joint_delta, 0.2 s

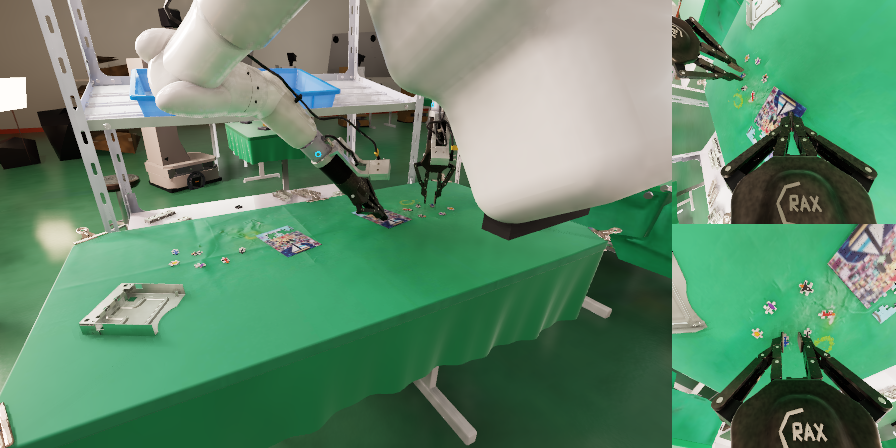R joints 112 -47 -92 66 -90 -78 -29, 395 -338 27, -1 2 -100, 63 78 1, 25. L joints -93 70 83 -73 82 49 9, 353 -133 24, -2 -69 -73, -68 54 -49, 0. Camera -345 385 381, 81 -43 -40, -47 -88 0

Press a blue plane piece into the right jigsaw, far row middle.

R497500501483499506484501 L510503499499502488501500
